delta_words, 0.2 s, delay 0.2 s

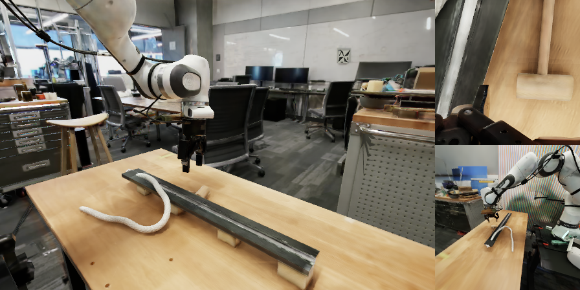R -81 307 698, -5 99 -14, 37 15 92, 83. Camera 410, 0 31 95, 100 0 0

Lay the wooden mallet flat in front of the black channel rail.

R right 5 down 2 away 23 tipaway 2 cw 1 tipright 1 open 1
